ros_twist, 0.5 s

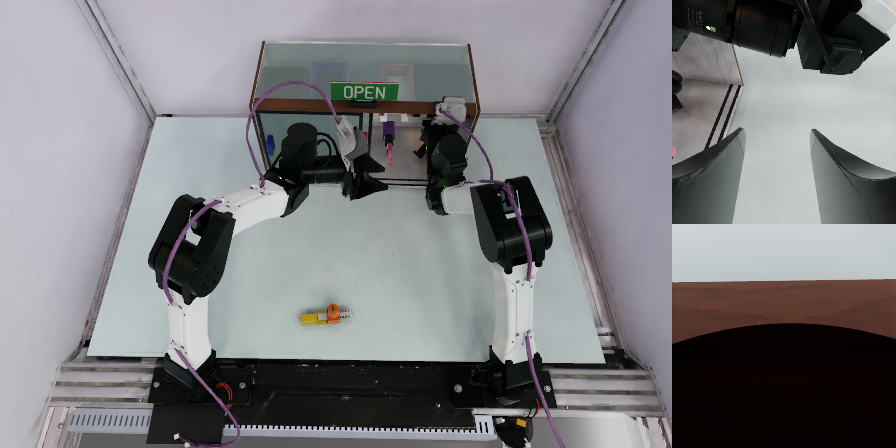R 601 -201 196, 97 -3 24, -3 -100 -1, 16. L 398 -67 194, 14 -98 -10, -99 -14 -1, 45. Camera -169 6 955, 51 2 -86, 2 -100 -2

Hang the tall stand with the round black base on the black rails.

right_twist: {linear: {x: -0.002, y: -0.001, z: 0.001}, angular: {x: 0.00, y: 0.00, z: 0.01}}
right_gripper: {position: 0.040}
left_twist: {linear: {x: 0.000, y: 0.000, z: 0.000}, angular: {x: 0.00, y: 0.00, z: 0.00}}
left_gripper: {position: 0.046}
